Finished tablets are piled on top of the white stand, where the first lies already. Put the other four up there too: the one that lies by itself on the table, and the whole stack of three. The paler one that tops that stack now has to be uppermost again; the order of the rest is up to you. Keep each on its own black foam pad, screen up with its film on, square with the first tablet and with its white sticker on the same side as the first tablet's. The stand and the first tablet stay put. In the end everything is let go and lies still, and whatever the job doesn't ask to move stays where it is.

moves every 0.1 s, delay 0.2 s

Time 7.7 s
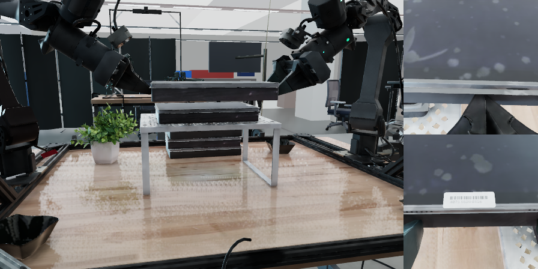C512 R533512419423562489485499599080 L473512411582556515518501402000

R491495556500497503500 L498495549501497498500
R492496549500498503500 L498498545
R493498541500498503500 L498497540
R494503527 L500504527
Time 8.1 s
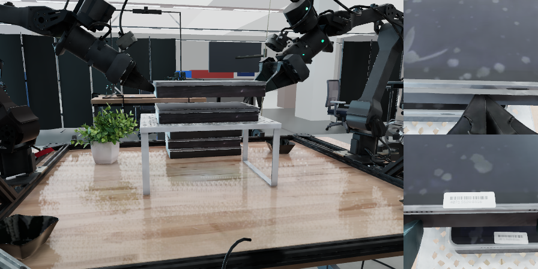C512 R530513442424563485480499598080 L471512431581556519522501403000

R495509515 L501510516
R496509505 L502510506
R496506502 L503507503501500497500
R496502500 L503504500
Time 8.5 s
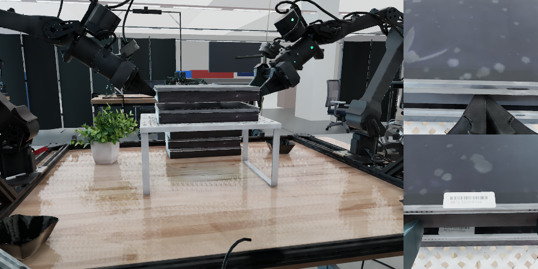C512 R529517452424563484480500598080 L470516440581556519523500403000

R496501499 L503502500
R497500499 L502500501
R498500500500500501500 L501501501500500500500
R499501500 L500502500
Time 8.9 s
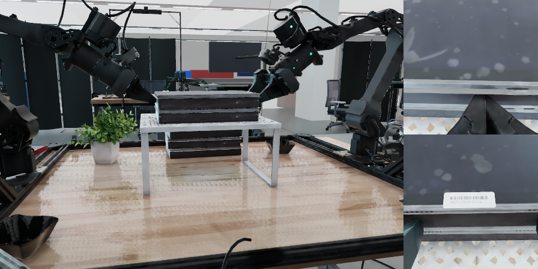C512 R529520453424563484479500598080 L470519441581555519523500403000

R500503500500500499500 L500502500500500501500
R501504500 L499503500
R500503500500500499500 L499502500
R503503500 L497503499
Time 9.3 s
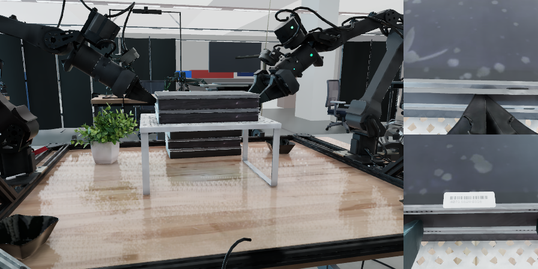C512 R529520453423562484479499598080 L470519441582555519523500403000

R505503501 L494504499
R504504501 L496503499
hold
hold
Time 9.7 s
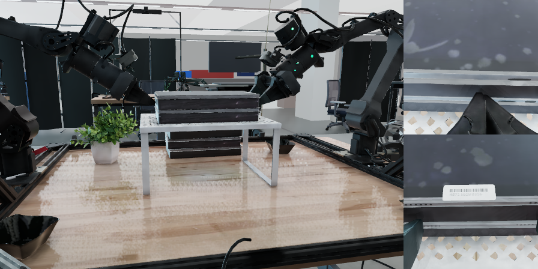C512 R530521453424562484479500598080 L468520440581555519523500403000

hold
R507498502501500499500 L494498499499500502500
R513496505501500498500 L487498499499500504500
R520497517501500497500 L480495505499500507500
R523498527501500496500 L474495512499500509500
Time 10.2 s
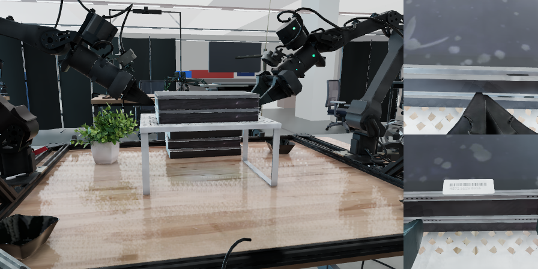C512 R532521454424563484479500598080 L467520440580557519523500403000

R517505541501500494500 L477499528498501511500
R509511551501500493500 L482504540498501512500
R503515556502499494500 L486506548497500513500
R502518556502499494500 L486507551497500515500
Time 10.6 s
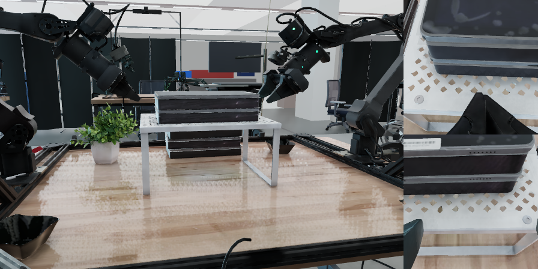C512 R539521467428568485480500598080 L458519448572567518523500403000

R502523555502499494500 L488506552497500514500
R502526553502499493500 L488506552498500513500
R502532551502499494500 L488506553499500512500
R501535548501500495500 L487505553498500511500
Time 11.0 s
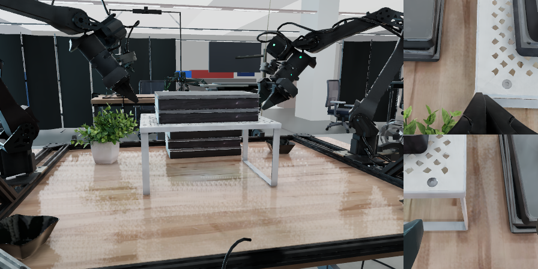C512 R540529489435575486479500598080 L452522469557581514523501403000

R501540543501500496500 L487505553499500508500
R501544539501500497500 L487504553499500506500
R500544531 L490503547500500503500
R500543524 L491502541
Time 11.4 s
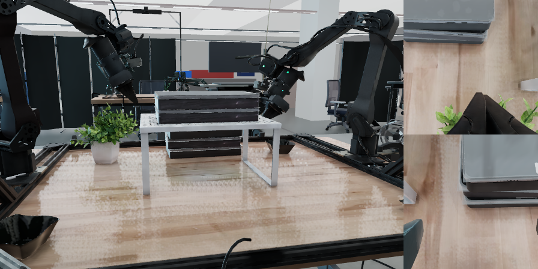C512 R541544507440579487479501598080 L447524490546588512524501403000

R500532514 L494501529
R500522508 L496500520
R500510504 L498500509
R500504501 L499499503
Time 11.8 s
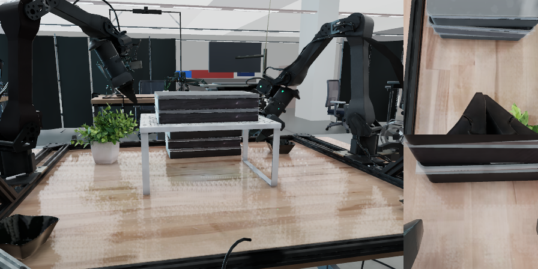C512 R541559516441579487479501598080 L443525504544589512524501403000

hold
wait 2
R498501499 L505505502500500501500
R497503499 L509509503
R494503499 L518518506500500503500
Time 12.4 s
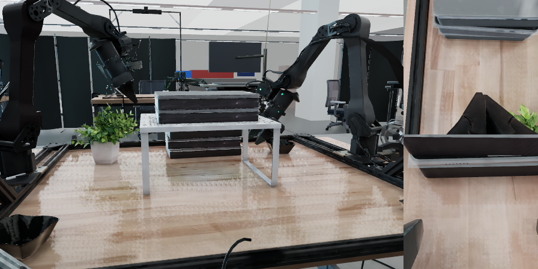C512 R541561516441579487479501598080 L443525506544589511523501403000

R491504499 L524525508499500504500
R488505498501499501500 L529531510499500505500
R487507499 L530532512499500504500
R487506498 L527536510
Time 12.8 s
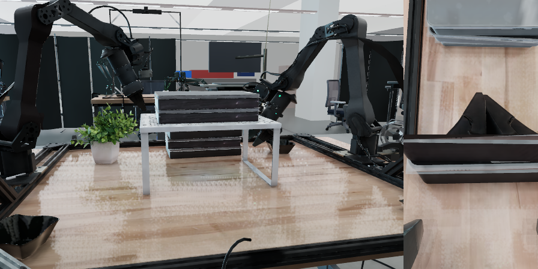C512 R539562516441579486478500598080 L451533508540591510522501403000

R488505498 L523540508500500502500
R490504499 L515543506500500500500
R490503500 L509543505501499498500
R492502500 L505536502
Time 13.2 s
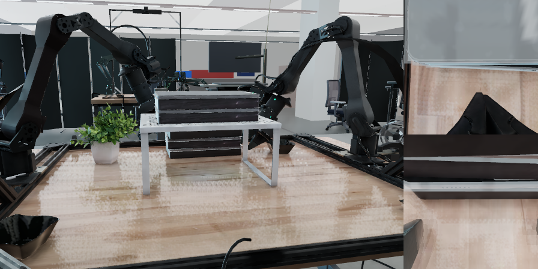C512 R534565515440579486477500597080 L461549512537592510522501402000

R493501499 L503531501501500498500
R494501499 L506520499501501494500
R494501500 L509513498502501491500
R496501500 L510506497502500491500
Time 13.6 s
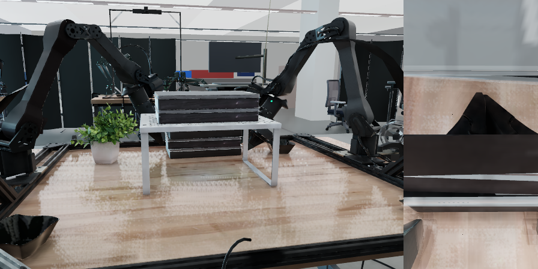C512 R531566514440579486477500597080 L463563512540591511523502403000

R496500500 L509503497501500492500
R495497500500499502500 L509499498501501495500
R493495500501499503500 L510496498501502497500
R492493501502499503500 L511493498501502497500
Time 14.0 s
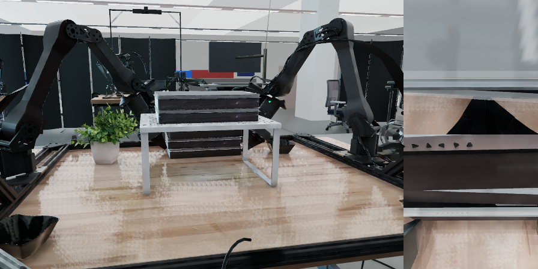C512 R529566514440579486477500597080 L466565511550586513523501403000

R491491501502498504500 L513491498501503496500
R489488502502498505500 L514489499502503495500
R488486502502498505500 L515486500503503495500
R488484502502498506500 L514484500503503495500
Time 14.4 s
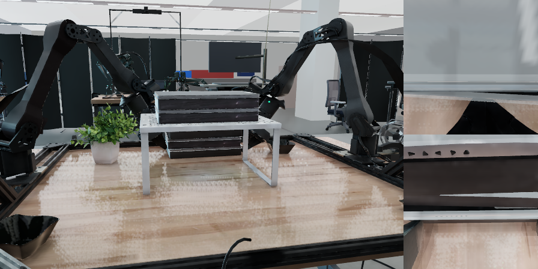C512 R529566514440579487478500598079 L466565511550586513523502403000

R488482502502498506500 L515481501503503495500
R488480502502498506500 L514478501503503495500
R489478501502498505500 L513478500502503495500
R490477501502498505500 L513476500503503495500
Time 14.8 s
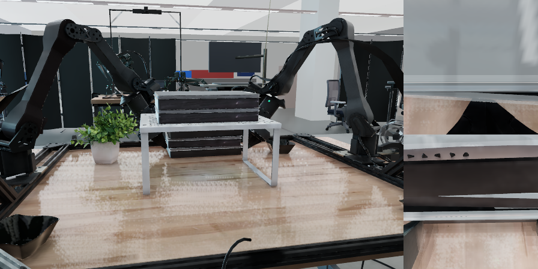C512 R529565514440579487478500598079 L466564512549586514523502403000

R490475500502498505500 L513476498502503495500
R489477500502498505500 L513478498502503495500
R489480500502498505500 L512481498502503496500
R489484500502498505500 L513484499502503496500
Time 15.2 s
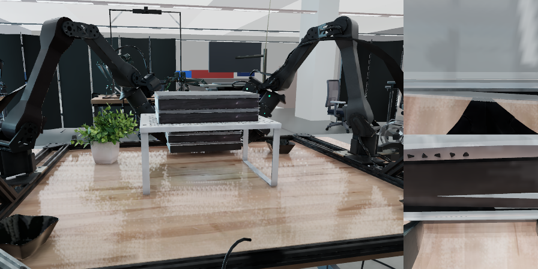C512 R529561515440579487478499598079 L466560512550586514523502403000

R490486500502498505500 L513486499502503496500
R490487500502498505500 L513487499503503495500
R490487500502498505500 L513488499502503495500
R489488500501498505500 L513488499502503495500
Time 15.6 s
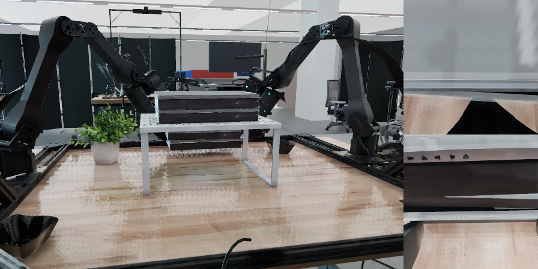C512 R529560515441579488478499598079 L466558512549586514524502403000

R490488500501498505500 L513488499502504495500
R489487500502498505500 L513489498502503496500
R490488500502497505500 L514487499503503496500
R490487500502497505500 L513488499502503495500
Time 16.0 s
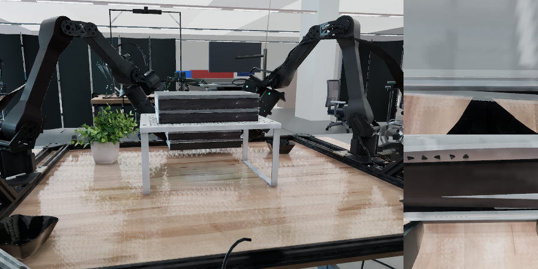C512 R529560515440579488478499598079 L466558512550586514524502403000

R490487500501498505500 L513488498502504495500
R489487500502498505500 L512489498502503496500
R489488500502498505500 L513488499502503496500
R490488500501498505500 L513488499502503495500
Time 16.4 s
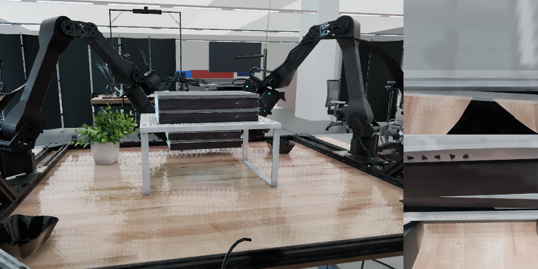C512 R529559515441579488478499598079 L466558512550586514523502403000

R489487500501498505500 L513487499502503495500
R489487500502498505500 L512488499502503496500
R490488500502498505500 L513488499502503496500
R490488500502498505500 L513488499503503495500
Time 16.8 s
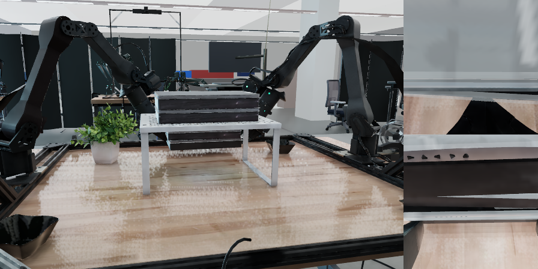C512 R529559515441580487478499598079 L466558512550586514523502403000

R490488500502498505500 L513488499502503495500
R490488500501498505500 L513488499502503495500
R490488500501498505500 L513487499502503495500
R490488501502498505500 L513489499502503496500
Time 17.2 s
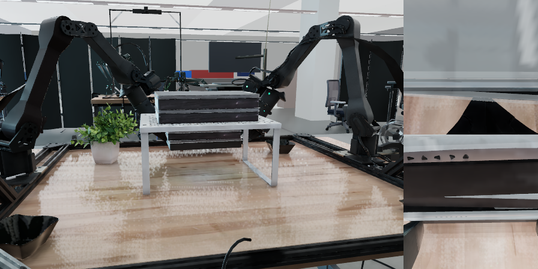C512 R529560515441580488478499598079 L466558512550586514524502403000

R489488500502497505500 L512489499502503496500
R490488500501498505500 L513488498502503496500
R489487500502498505500 L513488498502503496500
R490488500502498505500 L513489499502503495500
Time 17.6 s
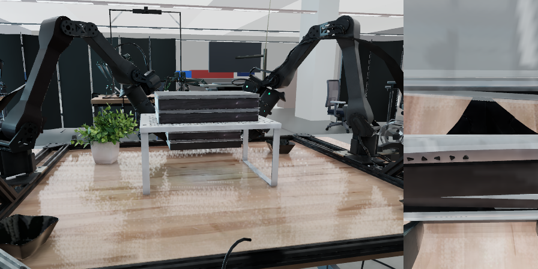C512 R529560515441580488478499598079 L466558512550586514524502403000

R490487500501498506500 L513488499502503495500
R490487500501498505500 L513488499502503495500
R489487499502497505500 L513488498502503496500
R490488500502498505500 L513488499502503496500
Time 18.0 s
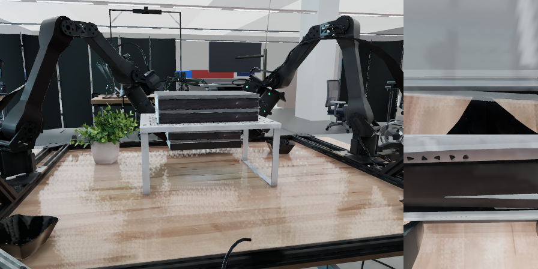C512 R529560515440579488478499598079 L466558512550586514524502403000

R490488500502498505500 L513488499502503496500
R490488500502498505500 L513487499503503495500
R490488500501498505500 L513488499502504495500
R489487501501498505500 L513489498502503495500
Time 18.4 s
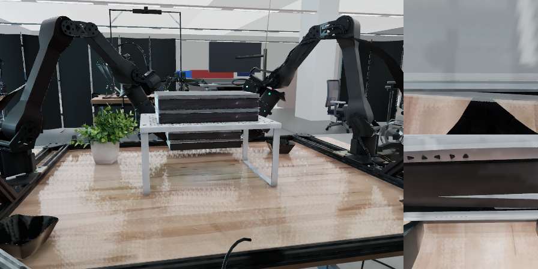C512 R529560515440579488478499598079 L466558512549586514524502403000

R489487501502498505500 L514487499503503495500
R490488500502498505500 L513487499502503496500
R490488500502498505500 L513488499502503496500
R490488500502498505500 L513488499502503495500
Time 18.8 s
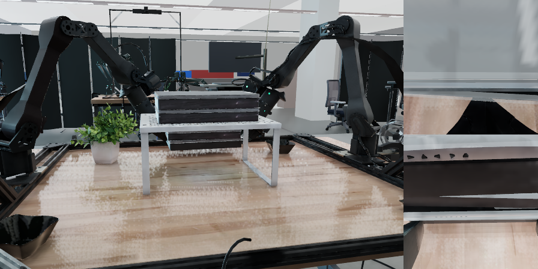C512 R529560515441579487478499598079 L466558512550586514524502403000

R489487499502497505500 L513489498502503495500
R489487500502498505500 L513488498502503496500
R489487500502498505500 L513487498502504496500
R490488500501498505500 L512488499502503495500
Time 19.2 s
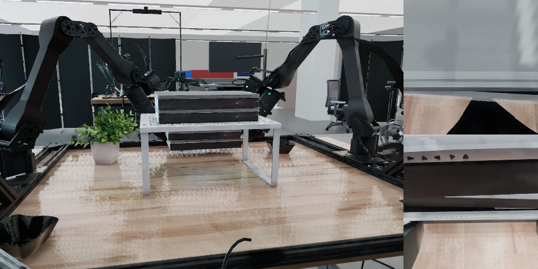C512 R529560515441580488478499598079 L466558512550586514524502403000

R489487501501498506500 L513489499502503495500
R490488500502498505500 L513488499502503495500
R490488499502498505500 L513487499502503496500
R490488500502498505500 L513488499503503496500
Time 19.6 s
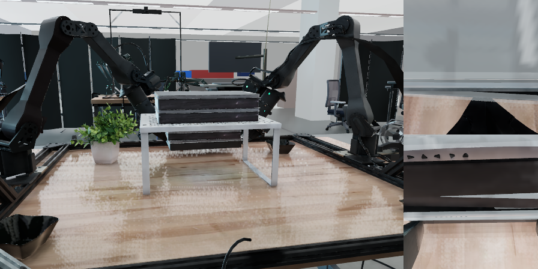C512 R529560515440579488478499598079 L466558512550586514524502403000

R489487501502498505500 L513488499503503495500
R490487500501497505500 L513488499502503495500
R490487500501498505500 L513487499502503495500
R489488500502498505500 L513488499502503496500
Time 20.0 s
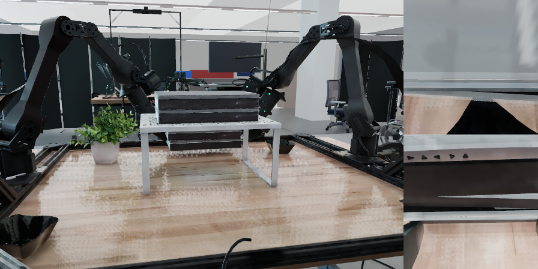C512 R529560515440579488478499598079 L466558512550586514524502403000

R489488500502498505500 L513488499502503496500
R490488500502497505500 L513487499502504495500
R490488500501498505500 L513488499502503495500
R490488500501498505500 L513488499502503495500
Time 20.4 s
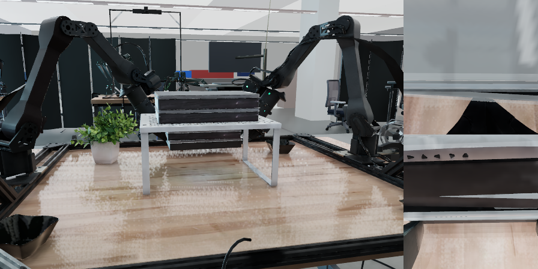C512 R529559515440579488478499598079 L466558512550586514524502403000

R490488499501498505500 L513488499502503496500
R489487500502498505500 L513488498503503496500
R490482500502498505500 L513482498503503496500
R490476499502498505500 L512477498502503496500
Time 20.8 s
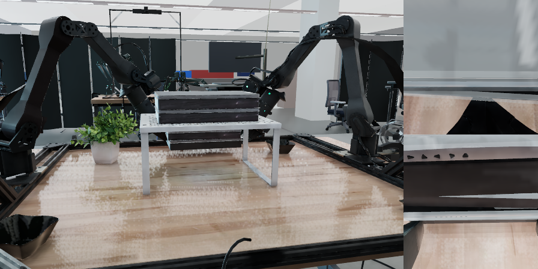C512 R529559515440579488478499598079 L466558512550586514524502403000

R490464499502498505500 L512465498502503495500
R491457499501498505500 L511458497502503495500
R492447498501498504500 L511447496502503495500
R493441497501498504500 L510441495502503496500
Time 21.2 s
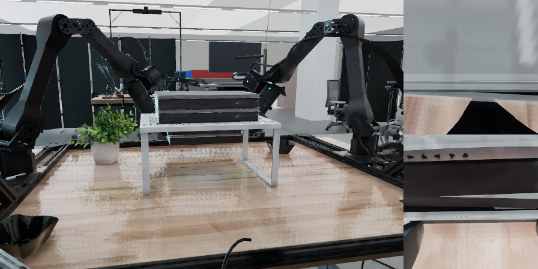C512 R529553515440579488478499598079 L466552512550586514523502403000

R493437497501498505500 L510438494502503496500
R495439496501498504500 L509439494501503496500
R494438493501498504500 L510439490501503496500
R494439489501498504500 L510441486501503496500
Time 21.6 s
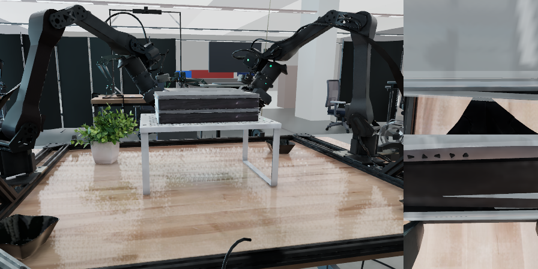C512 R529534514440579487478499598079 L466533511550585514523502403000

R495444480501498504500 L509444478501503496500
R496448474500498504500 L510448471501503496500
R495456463500498504500 L510458461501504496500
R496463457500499504500 L509467454500504496500
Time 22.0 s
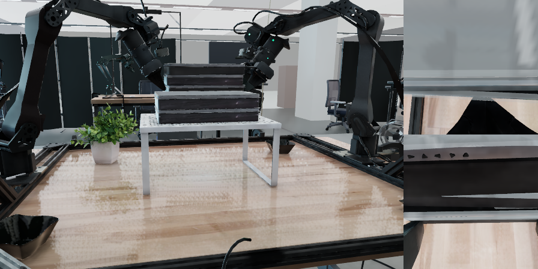C512 R529514510440579487478499597079 L466513507550585514523502403000

R495474451500499504500 L508478450500503496500
R495481449500499504500 L509483448500502496500
R495487448499500504500 L509489447500502496500
R494489448499500504500 L509493448500502496500
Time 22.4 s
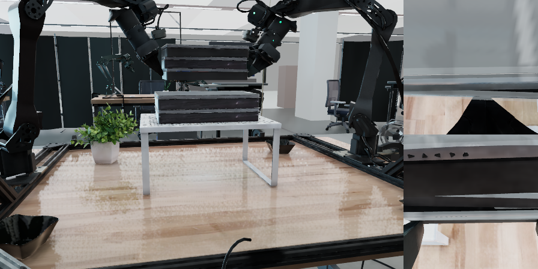C512 R530504493440579487478499597079 L467503490551585513522502402000

R493490449500501505500 L508494449500502496500
R491488450500501507500 L508494449500502496500
R489486450499502508500 L507493449500501496500
R488484451499502508500 L506493450500500496500
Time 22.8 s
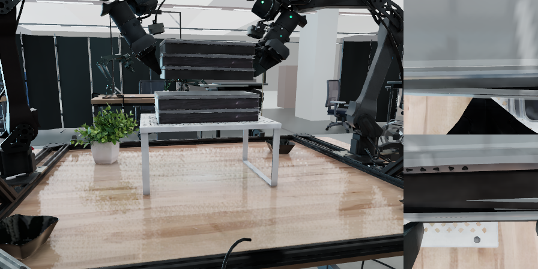C512 R531504472443581487479500598079 L469502469552585512521501402000

R488486458499502509500 L506496457500500496500
R488489464498502509500 L506498463500500496500
R487495478498502509500 L506503477500500496500
R487499486498501508500 L506507487500501496500
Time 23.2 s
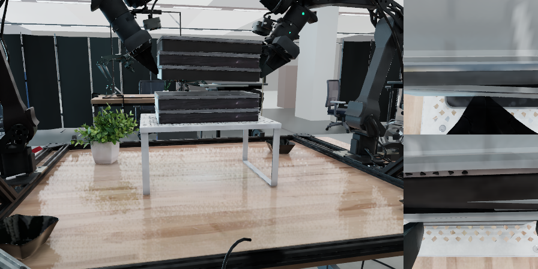C512 R532505453442581488479499598079 L469502450552584513521501402000

R487499495498501508500 L506507495500501497500
R488496497498501508500 L507505498500501497500
R487492499498502509500 L507500499500500496500
R487490499498501508500 L506499499501501496500
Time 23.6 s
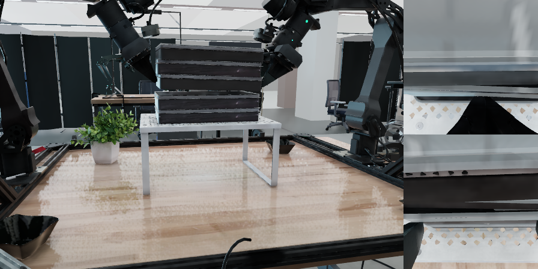C512 R532510448442581488479499598079 L469507446552584512521501402000

R488491499499501507500 L504499500500501498500
R490494499499501505500 L502502500500500499500
R493498499499500504500 L500504499500500500500
R498502499500500501500 L499504499500500501500
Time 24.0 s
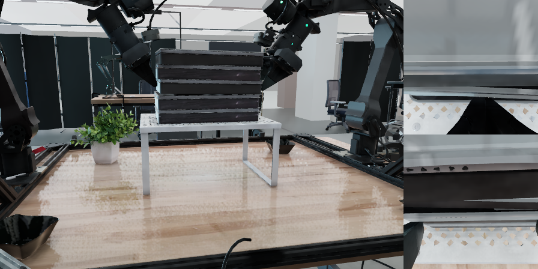C512 R532512448442580488479499598079 L469510446552585512522501402000

R501502499500499499500 L498504501500500502500
R502504498 L496505501500499502500
R504503499500499499500 L495503500
R506503500 L495502500
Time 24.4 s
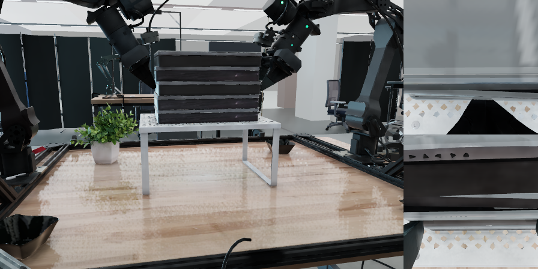C512 R531512448440579488479499598079 L468511446551585513522501402000

R503502501 L496500500
hold
hold
hold
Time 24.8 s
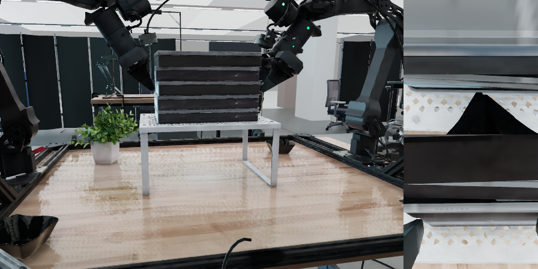C512 R532513448441579488479499598079 L467512445551585513522501402000

R504498500 L497499499
R507497502 L493498498
R514495503 L486496497500500501540
R519495504 L480494496500500501540
R523493505 L477493496500500501540
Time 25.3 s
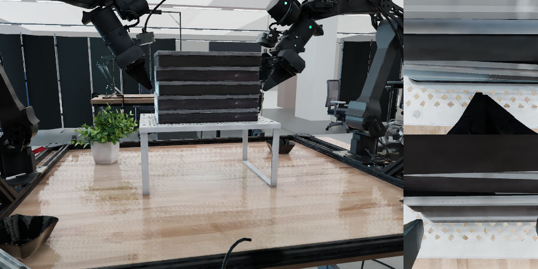C512 R534512448440579487479499598079 L465511445551585513522501402005

R524492505 L476493495500500501540
R521494504 L480494495500500500537
R516495504 L484495497500500500523
R509496502 L490497498500501500508
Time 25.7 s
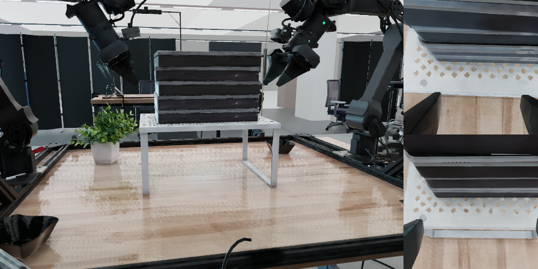C512 R543509450440579487478499598079 L456508443550586513523502403063

R506498501 L494498499
R503498501 L498498499
R501500501
hold
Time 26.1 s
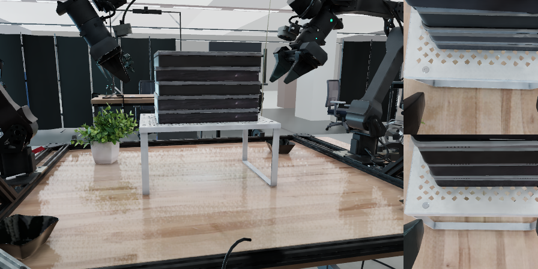C512 R547508451440579487478499598079 L453507443550586513522502402078

hold
hold
hold
hold
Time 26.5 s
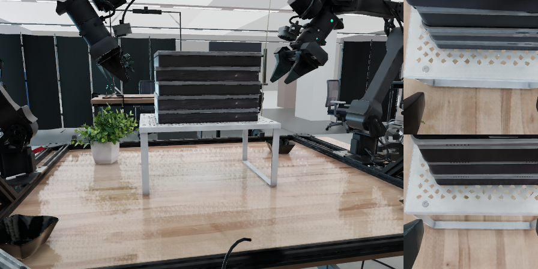C512 R547508451440579487478499598079 L452507443550586513522502402078

hold
hold
hold
hold
